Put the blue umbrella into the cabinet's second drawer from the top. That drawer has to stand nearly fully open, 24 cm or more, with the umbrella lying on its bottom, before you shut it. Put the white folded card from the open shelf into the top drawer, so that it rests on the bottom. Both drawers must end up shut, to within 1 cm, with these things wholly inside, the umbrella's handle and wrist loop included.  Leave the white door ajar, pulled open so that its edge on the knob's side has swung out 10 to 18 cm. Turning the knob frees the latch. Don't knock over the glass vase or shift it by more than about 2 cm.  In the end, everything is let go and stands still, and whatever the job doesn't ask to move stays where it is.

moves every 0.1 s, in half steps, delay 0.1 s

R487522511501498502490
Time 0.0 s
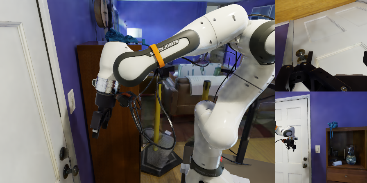C521 R463596380479596480483477404086e592506384

R476542521505496503490
R463564532509492506492
R455578540511490507500
R449586545511488507500
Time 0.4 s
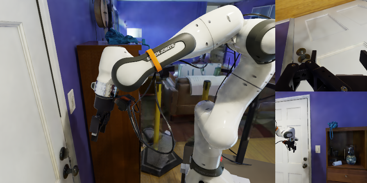C521 R460601381478596482484478404076e589505385

R458568541509490504500
R458566543511490505500
R455566546511490505500
R450570549513490507500
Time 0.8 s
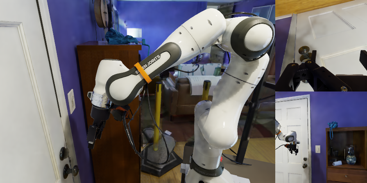C521 R454612385476596485488481402076e578504386

R460558543511490505500
R457562545511490505500
R453564546511490507500
R446570550513488507500
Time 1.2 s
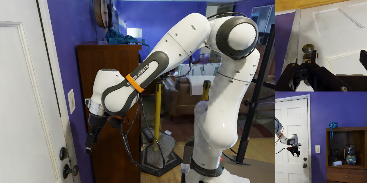C521 R449622390474596488492485401076e568504387

R454558544511490507500
R452562543511490505500
R447564546511490507500
R442570549511488507500
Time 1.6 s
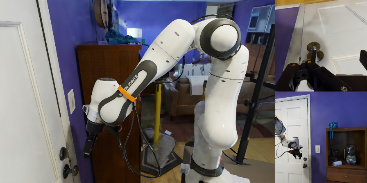C521 R443632395471595492497490401076e556506389

R450558543509490506500
R448564542509492506500
R444566539509492506500
R441574543509490506500
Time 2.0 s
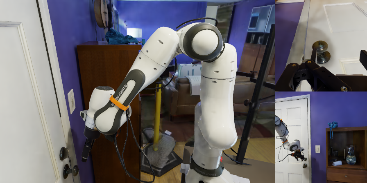C521 R438642400469595495501495400076e545509391

R452556533505492505500
R449562530505494505500
R444566525505494505500
R443568520505494505500
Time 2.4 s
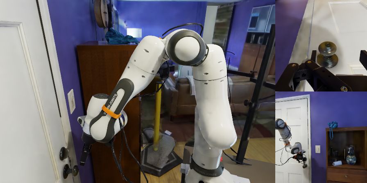C521 R433651404468595497504498400076e534514393

R440576516503496505500
R441578514
R444572510
R454552509
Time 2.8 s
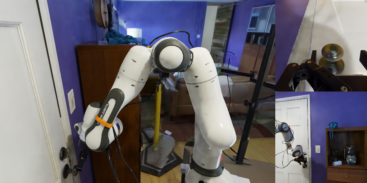C521 R427662406468595498505500400076e525521394

R459540508
R461532507
R466526506
R468524504
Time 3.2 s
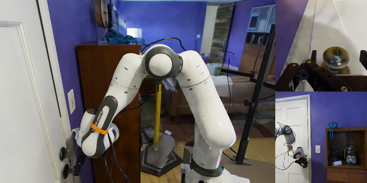C521 R423668406468595498505500400076e518526396

R472522505
R474520506
R476518506
R476516504
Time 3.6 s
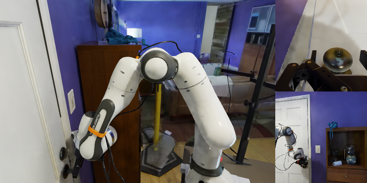C521 R421672406468595498505500400076e516529396

R478516505
R480510505501498504460
R482506506501498504460
R486502505499498504460
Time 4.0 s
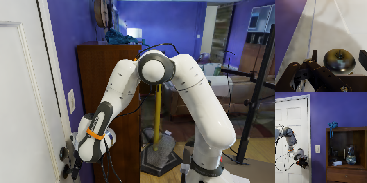C521 R420674406467595498505500400069e514531396

R487500503499498504460
R489498503499498504460
R488498505500498502460
R488498505501498502460
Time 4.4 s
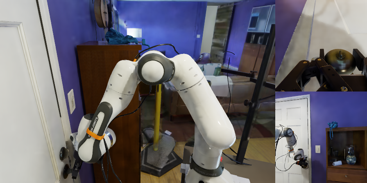C521 R420674406467594498505499400053e514531397

R488498505501498502460
R488498505
R488498505
R488498505
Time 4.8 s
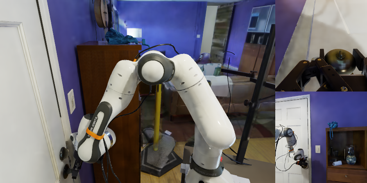C521 R420674406467594498505499400053e514531397

R488498505
R488498505
R488498505
R488498505
R488498505
R488498505
R488498505
R488498505
R488498505
R489498503493498502490
R489498503485498502490
R489498501471498501490
R490496499459498500490
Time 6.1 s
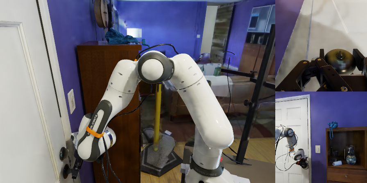C521 R420674405466594492505493400053e515532404

R490496498451498498490
R490496498447498497490
R490496499447498497490
R490496499447498499490
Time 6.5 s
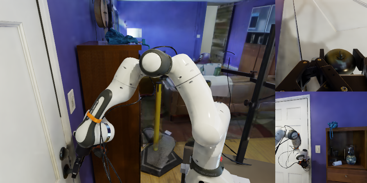C521 R420674404468590471505471404053e518535419

R490494499447498499490
R490494499447498499490
R489494501447498499490
R489494501447500499490
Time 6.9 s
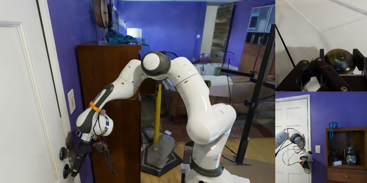C521 R420673403469579448504446416053e523542433

R489494503449500499490
R489494503451500500490
R488496505457500499490
R488496505463500499490
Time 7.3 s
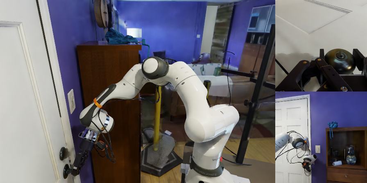C521 R420672402470561427503424435053e525551443

R488498507477500500490
R488500507487500501490
R496502509
R504502509
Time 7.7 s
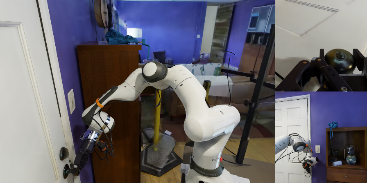C521 R420672402471553421503418443053e526556447

R520502509506504501490
R534502511510506501490
R559504511525508500490
R584506511538508497490
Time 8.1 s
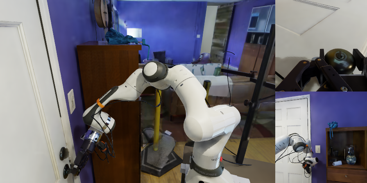C521 R420672402466554423504419442053e528555447

R611508512549510494490
R633508512556508490490
R650506510559508486490
R653506508556508483490
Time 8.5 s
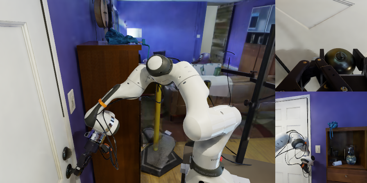C521 R426673402459568439502434425053e531546444

R635504506544508482490
R623502505540506481490
R604502504536506482490
R590502505535506486490
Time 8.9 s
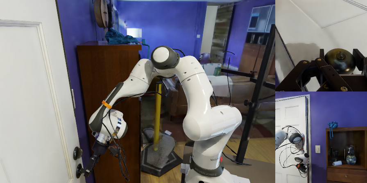C521 R437673403459579454498449414053e534537439

R573500504528506487490
R563500506528506489490
R558500507528506489490
R556500506532506490490
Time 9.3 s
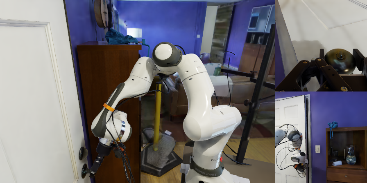C521 R443674403460585466495461408053e533533435

R556500506532506490490
R554500506538506487490
R554500508543506486490
R548498506534506488490
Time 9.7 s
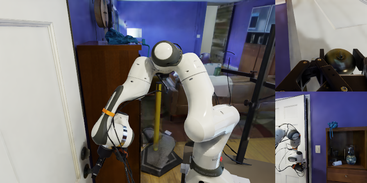C521 R445674403461590482494478403053e529530427

R547498504521506489490
R543498503509506490490
R539498502502506492490
R534498503502506492490
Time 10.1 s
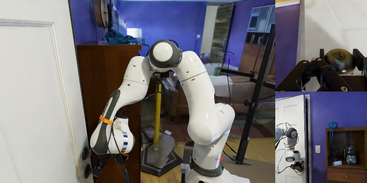C521 R447674404462592491493487401053e526527419

R534498503500506494490
R532498502500506494490
R528498503500504494490
R518498503
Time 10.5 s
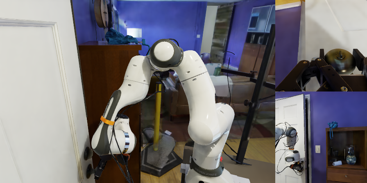C521 R450674403464593491492488401053e526526417

R507498506
R496498507
R488498507
R485498509
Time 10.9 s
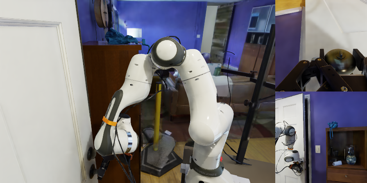C521 R453674403467594491490488401053e527524414

R483498508
R483498508501500504524
R483498508501500504524
R483498508501500504524
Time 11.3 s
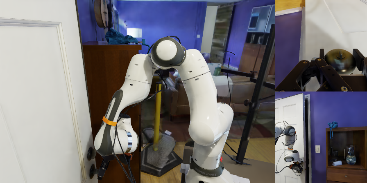C521 R453674403466594492490488401056e527524414

R485498502499498504517
R486500492499496504507
R489502487
R492504483
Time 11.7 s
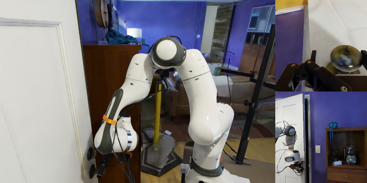C521 R452673406465593493489488401077e528524415

R495506486
R498506493
R499506498
R500504502
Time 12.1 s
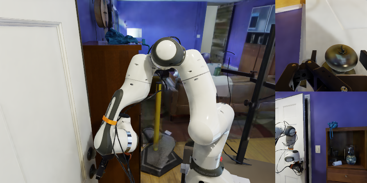C521 R451673404465593492491488401076e527525416

hold
R514478503
R526454505
R551414511
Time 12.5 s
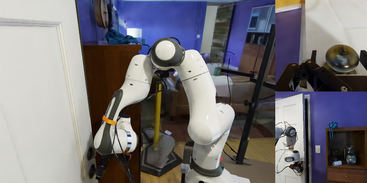C521 R451673404464593491490487401076e530523416

R578382518
R604366531501502496500
R597398531504502493500e633398336
R613410543508504492500e625420224
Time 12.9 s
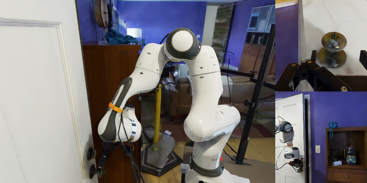C521 R454658405461591488491483402076e542515411

R611436551503510495469
R604442562498518500469e584474247
R581448562499518504472
R571458568494524509482
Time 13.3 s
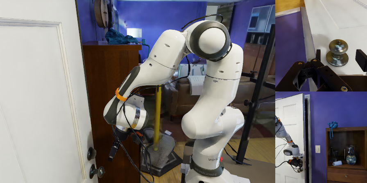C521 R468651411463592487486481403059e554506388

R565470568487530511492
R557480558484528513500
R556484562480530513500
R554486563477532517500
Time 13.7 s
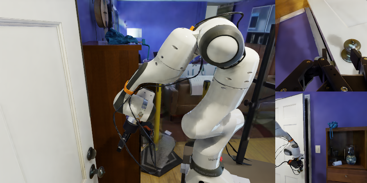C521 R479648423458590487473474407045e559506376

R547486558480530515500
R548486562479532517500
R548484562477534517500
R542484554479530517500
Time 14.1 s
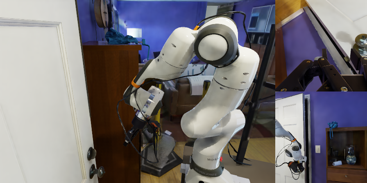C521 R486648432452587486462465414045e559506378

R545486559479532519500
R546488561477534519500
R540488554477530517500
R543490559477530517500
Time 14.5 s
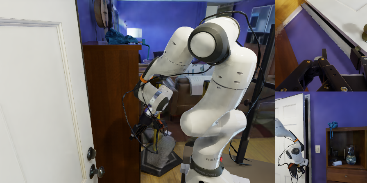C521 R494647442445582486452455425045e560505383

R544490561475532518500
R537490557477528517500
R537490563475530516500
R538490570475532518500
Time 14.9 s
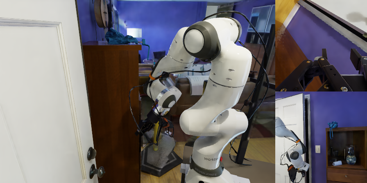C521 R503648452437577488444444439045e562505391

R530490561475530516500
R532490568473532518500
R531490572471534517500
R525490562473530516500
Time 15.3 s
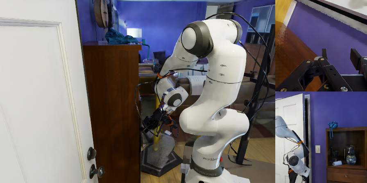C521 R510648462431571491440435454045e565505400

R526492569471532517500
R527494573469536517500
R521492561473530516500
R522494568471532517500
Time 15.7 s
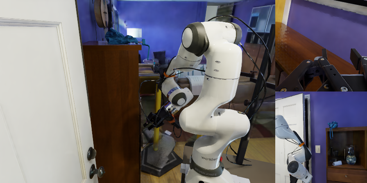C521 R515648471426567494438428469045e569507409

R524494574470534519500
R517492562473530516500
R519496571473532518500
R519498577468536519500
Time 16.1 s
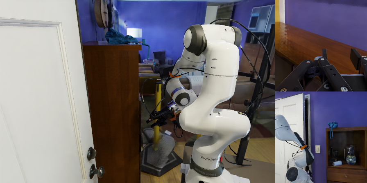C521 R520649480421562499439422486045e573509417

R511494563473528516500
R513496571473532518500e513522547
R513498580470536519500e510526550
R506494566475530516500
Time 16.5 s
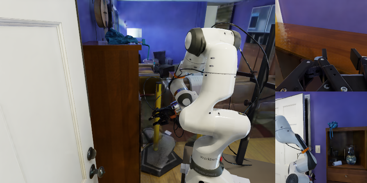C521 R525651491418557505443418506045e577513425

R501498575475534518500
R499498582470538519500
R495496569475532516500
R495498575475534518500
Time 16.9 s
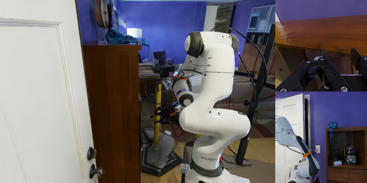C521 R527653500416554511449416521045e579516430

R496500586472538520500
R499502599467544523500
R504506606465548524500
R505510611465550524500
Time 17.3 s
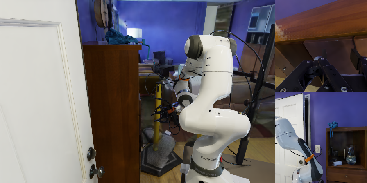C521 R528654511416550520460417539045e581520436

R506512611465550524500
R506514611465548522500
R506516613466546520500
R501508585473534516500
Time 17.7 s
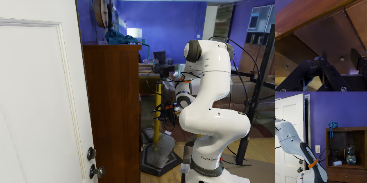C521 R531658527417545533481422560045e583527443

R489512584481526512500
R476516585483520510500
R467516587485518509500
R460518583488514507500
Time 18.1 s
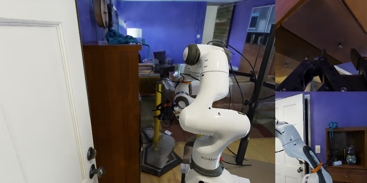C521 R531660536419545538490426566045e583532448

R458516574492510506500
R461514562493508504500
R465510555495508505500e469530525
R470506546495506505500
